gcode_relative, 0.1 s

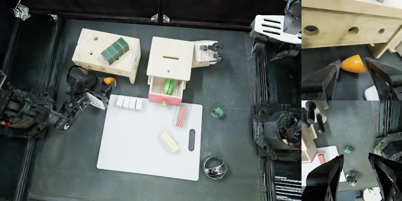R 173 -290 249, -1 -1 -100, -16 -99 1, 41. L 138 178 33, 81 -49 -31, -41 -86 29, 43. Camera -104 -3 728, 25 2 -97, 8 -100 0

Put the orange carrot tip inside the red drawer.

T1 G91 G1 X0.0 Y0.0 Z0.0 A0.0 B0.0 C0.0 S41.9
T2 G91 G1 X-1.4 Y0.7 Z1.3 A0.0 B0.0 C0.0 S38.7
